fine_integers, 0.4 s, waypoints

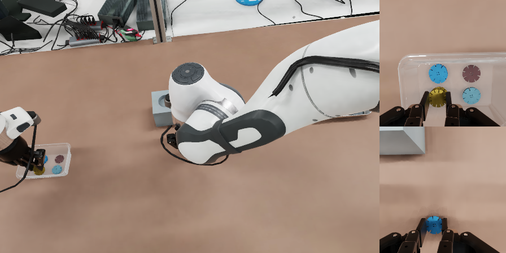R 451 -54 22, 0 3 -100, 2 -100 -3, 28. L 451 428 31, 0 0 -100, -9 -100 0, 28. Camera 57 -42 799, 52 -2 -85, -11 -99 -4
45108,-5377,2164,-31133,-243,16,2776,45074,42843,3145,31364,-1355,13,2768

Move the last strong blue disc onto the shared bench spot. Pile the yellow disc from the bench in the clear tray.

45018,-5333,1594,-31146,-248,38,4990,44854,42767,2264,31388,-1366,-14,4053
